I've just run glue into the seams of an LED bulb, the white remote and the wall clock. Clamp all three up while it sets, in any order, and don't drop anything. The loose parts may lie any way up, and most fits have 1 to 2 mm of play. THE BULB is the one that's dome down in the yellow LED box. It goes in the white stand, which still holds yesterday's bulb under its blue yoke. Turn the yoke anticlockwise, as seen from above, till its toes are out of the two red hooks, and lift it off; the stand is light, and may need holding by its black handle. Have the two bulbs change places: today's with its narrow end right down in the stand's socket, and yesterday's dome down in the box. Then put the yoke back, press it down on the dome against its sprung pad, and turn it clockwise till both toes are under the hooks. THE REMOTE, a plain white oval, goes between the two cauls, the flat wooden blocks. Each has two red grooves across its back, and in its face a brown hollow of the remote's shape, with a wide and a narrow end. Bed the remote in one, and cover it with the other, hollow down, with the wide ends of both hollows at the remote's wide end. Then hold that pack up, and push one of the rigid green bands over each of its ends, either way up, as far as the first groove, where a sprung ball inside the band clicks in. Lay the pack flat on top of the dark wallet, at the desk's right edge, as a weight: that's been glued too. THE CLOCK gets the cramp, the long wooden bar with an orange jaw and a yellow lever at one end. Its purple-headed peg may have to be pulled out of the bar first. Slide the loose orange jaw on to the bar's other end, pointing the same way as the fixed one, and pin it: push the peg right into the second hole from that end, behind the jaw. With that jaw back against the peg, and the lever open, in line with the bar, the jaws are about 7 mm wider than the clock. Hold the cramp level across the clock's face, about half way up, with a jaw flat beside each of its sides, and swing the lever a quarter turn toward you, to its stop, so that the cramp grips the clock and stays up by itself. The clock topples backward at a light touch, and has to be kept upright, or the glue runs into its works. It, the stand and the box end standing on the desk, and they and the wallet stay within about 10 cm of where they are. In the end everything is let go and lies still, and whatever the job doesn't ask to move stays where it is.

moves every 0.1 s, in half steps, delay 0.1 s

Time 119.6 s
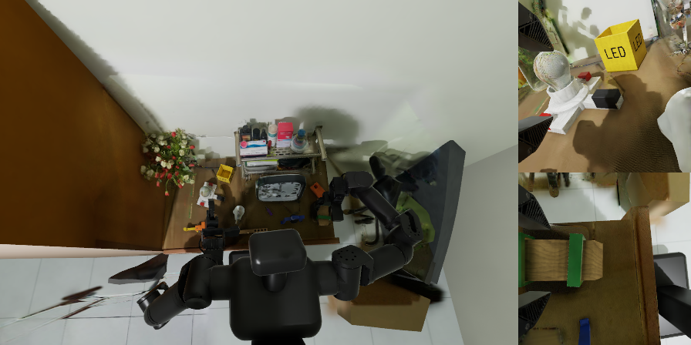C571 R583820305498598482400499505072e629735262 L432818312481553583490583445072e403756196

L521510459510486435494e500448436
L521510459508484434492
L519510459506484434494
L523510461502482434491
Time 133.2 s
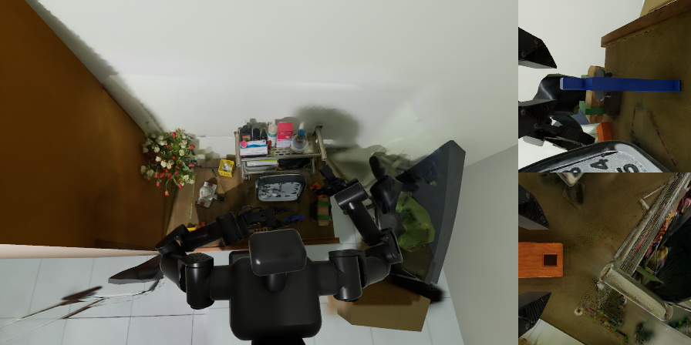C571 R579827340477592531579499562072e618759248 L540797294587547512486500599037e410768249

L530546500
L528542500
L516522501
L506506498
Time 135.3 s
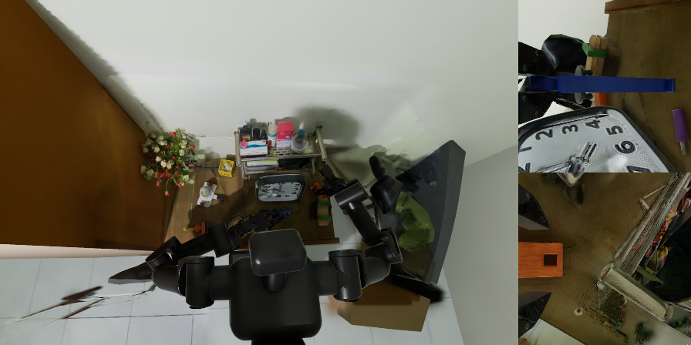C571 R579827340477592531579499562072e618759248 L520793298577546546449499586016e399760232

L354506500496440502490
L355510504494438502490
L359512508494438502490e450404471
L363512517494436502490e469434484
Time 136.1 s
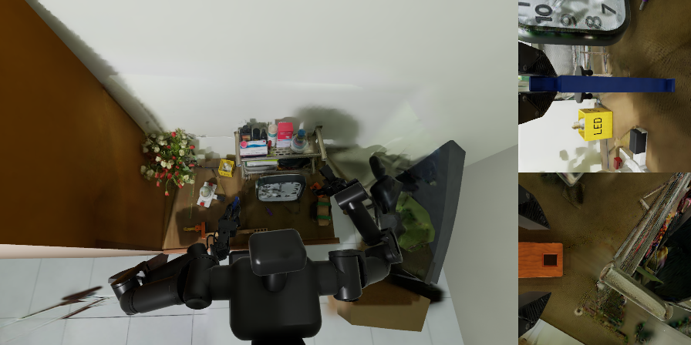C571 R579827340477592531579499562072e618759248 L462794311503549587400499504016e386743214

L397484593504454498490
L407478606506470500490
L425476607504484500490
L446474589506490502490
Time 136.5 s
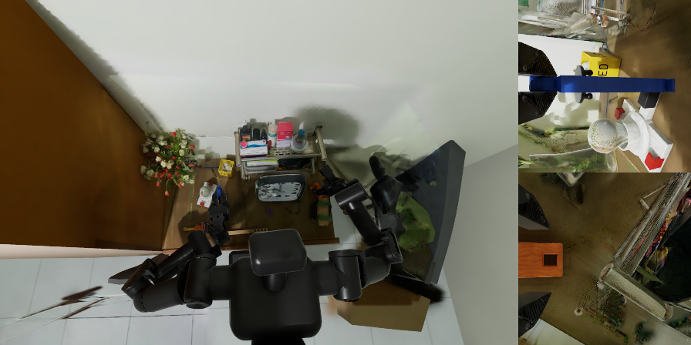C571 R579827340477592531579499562072e618759248 L444794329484550585402499482016e391752216

L463476570506494500490
L488488535
L493488516
L500496502
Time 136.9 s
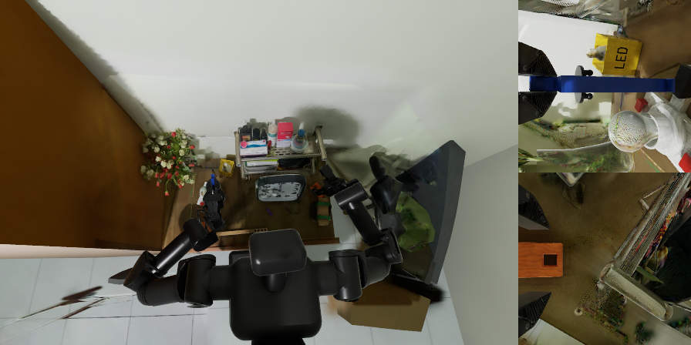C571 R579827340477592531579499562072e618759248 L439791337482548586402500479016e391753221

hold
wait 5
L480500497
L462502493
L447506486
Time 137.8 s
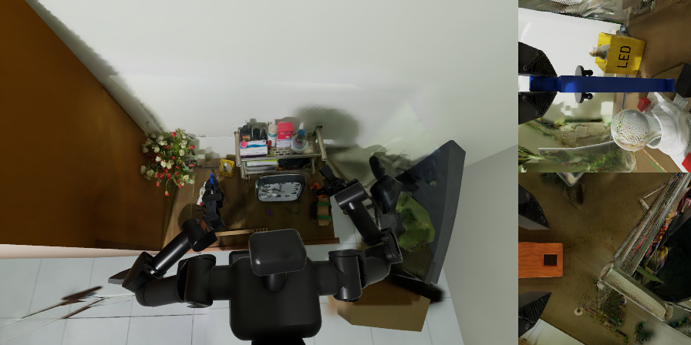C571 R579827340477592531579499562072e618759248 L436790337482547587402501479016e389750220

L443510484
L441514482
L443516482
L461530485
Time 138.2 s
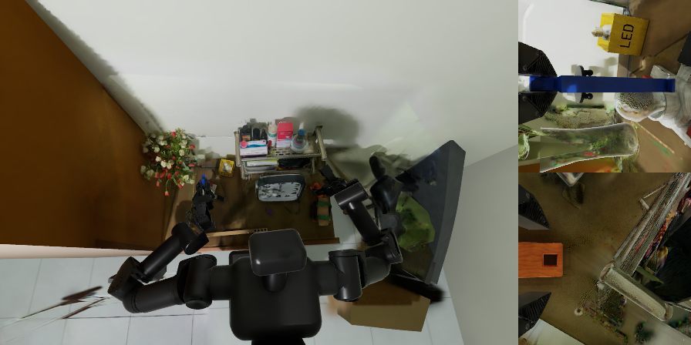C571 R579827340477592531579499562072e618759248 L425790335482546587402501479016e384740216

L479542489
L493528491
L496512496
hold
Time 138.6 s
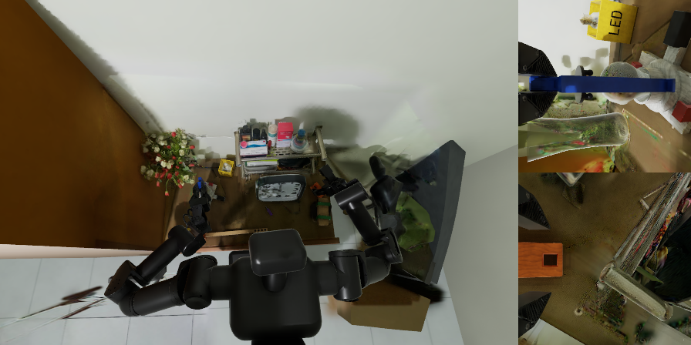C571 R579827340477592531579499562072e618759248 L423795334482548586402500479016e384738214

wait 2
L498512498
L498524496
L500528496500500498490
L500522498
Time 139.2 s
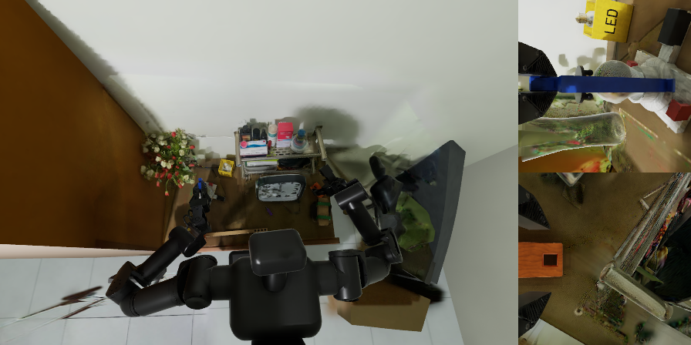C571 R579827340477592531579499562072e618759248 L422798334482547586402500480016e385740213

L500518500
L500518500
L500514498
L498512496
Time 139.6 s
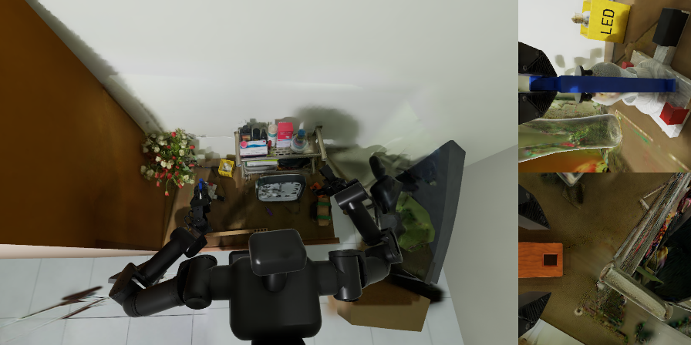C571 R579827340477592531579499562072e618759248 L422800334482546587402501479016e386742212

L498510496
L498510496
L498510496
L498510496
L498508496
L498508496
L498508496
L498508496
L498506496
L498506496
L500506498
hold
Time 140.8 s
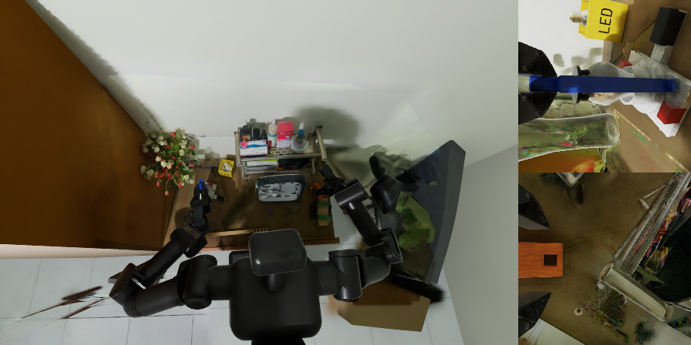C571 R579827340477592531579499562072e618759248 L422801334482547587402501479016e386742212

hold
hold
hold
L500502498500512500490
L502502496502524502490
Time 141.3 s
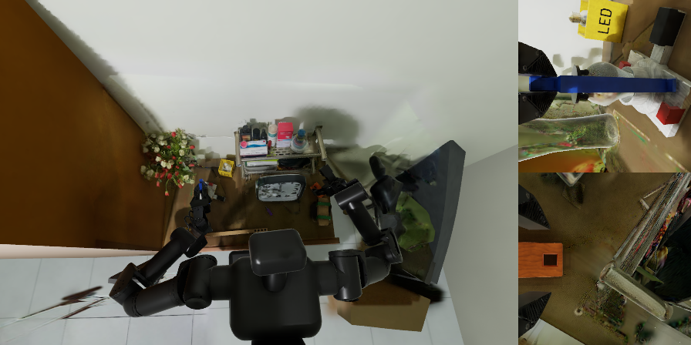C571 R579827340477592531579499562072e618759248 L423801334486547587401502483016e385739212

L498504494500534504490
L498504494500540502490
L496504494498542502490
L497506492498542502490
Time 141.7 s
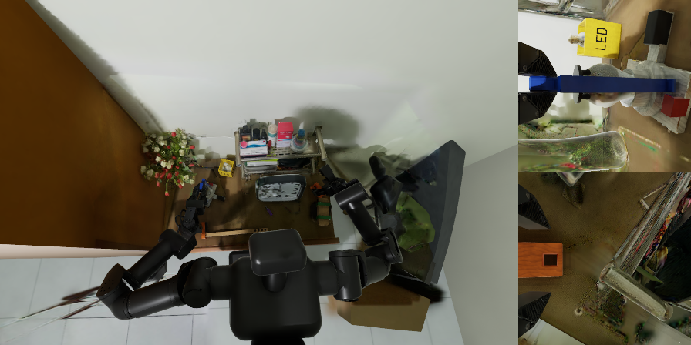C571 R579827340477592531579499562072e618759248 L424801334511546588401502511016e381729212

L494504494500536504490
L492504495500528502490
L496502500500514502490
hold
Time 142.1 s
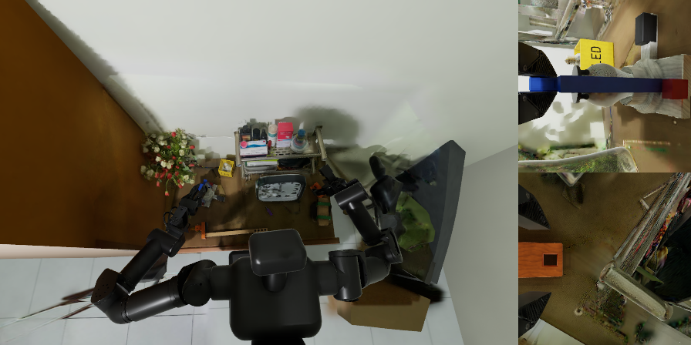C571 R579827340477592531579499562072e618759248 L424801333528546584405500531016e380726210

hold
hold
R498526500 L500502498500502500514
R496552502
